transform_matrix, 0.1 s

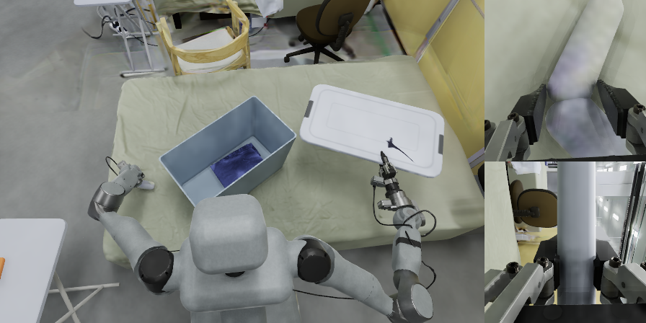R 431 -659 388, 100 -2 0, 0 0 100, 22. L 591 522 25, 31 20 -93, 58 -82 2, 46. Camera -127 -26 1530, 46 -3 -89, -9 -100 -2
right matrix: 0.016 0.004 1.000 0.431 1.000 -0.005 -0.016 -0.659 0.005 1.000 -0.004 0.388; gripper: 0.022
left matrix: 0.754 0.579 0.310 0.591 0.543 -0.815 0.200 0.522 0.368 0.017 -0.930 0.025; gripper: 0.046

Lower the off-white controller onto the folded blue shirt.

right matrix: 0.016 0.005 1.000 0.431 1.000 -0.005 -0.016 -0.659 0.005 1.000 -0.005 0.388; gripper: 0.000
left matrix: 0.754 0.579 0.309 0.591 0.544 -0.815 0.201 0.524 0.369 0.017 -0.929 0.027; gripper: 0.000
